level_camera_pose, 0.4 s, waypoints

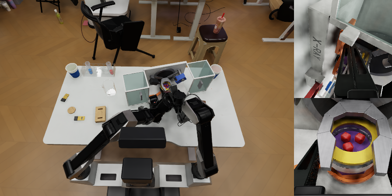R 129 833 571, -32 19 93, 95 0 33, 72. L 50 845 505, -7 43 90, -30 -87 39, 0. Camera 896, 1 86 51, 100 -1 0
R532708393468519593595500533072 L512711376493543590470413539000

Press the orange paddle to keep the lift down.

R533708393468517593595500532055 L512713376493544590472413540000
